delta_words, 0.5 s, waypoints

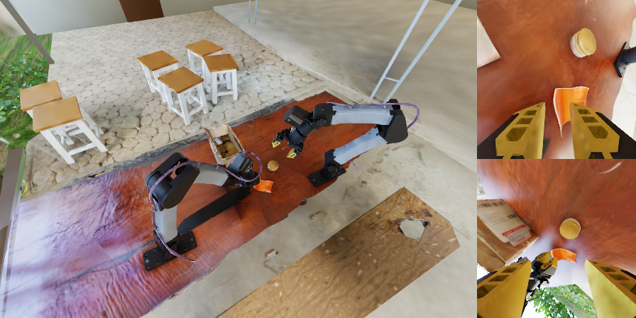R 201 666 580, -46 89 2, 82 43 -37, 71. L 70 775 484, 55 75 38, 84 -50 -23, 30. Camera 806, 0 79 62, 100 0 0

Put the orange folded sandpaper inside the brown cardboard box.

R right 23 up 6 near 1 tipaway 1 cw 1 tipleft 5 open 1 L right 7 down 8 away 4 cw 1 tipleft 1 open 1
